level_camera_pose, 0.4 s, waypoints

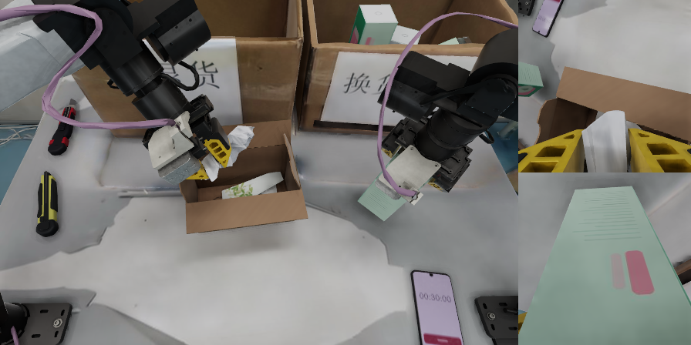R 269 447 298, 10 97 22, -73 -8 68, 69. L -68 371 247, 51 79 -34, -84 38 -38, 27. Camera 631, 0 85 53, 100 0 0
R567612325510597522427492568069 L483593312551579466416538462027

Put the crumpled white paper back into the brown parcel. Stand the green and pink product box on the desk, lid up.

R571616323518596522425499566062 L483592314557571459419543460017
